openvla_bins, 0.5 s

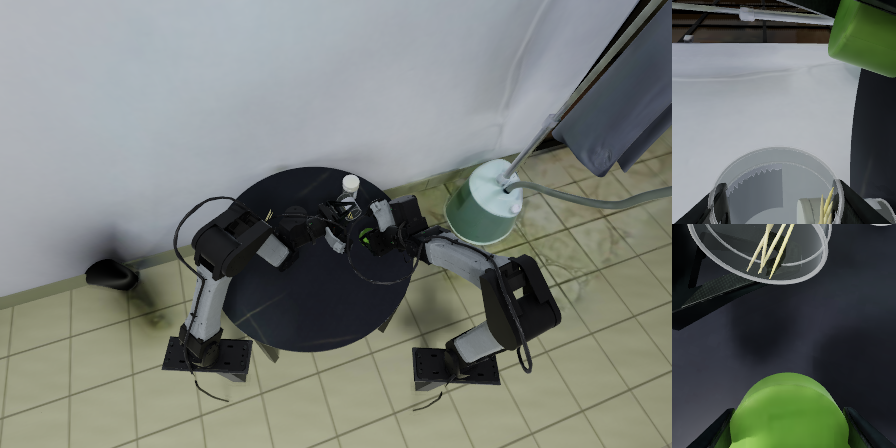R 94 34 1000, -52 0 86, 78 -41 47, 48. L 40 -36 1009, 85 -41 33, -6 56 83, 48. Camera 962, 2 -50 -87

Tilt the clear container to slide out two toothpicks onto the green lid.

127 128 129 127 127 128 112 128 128 128 130 127 129 111
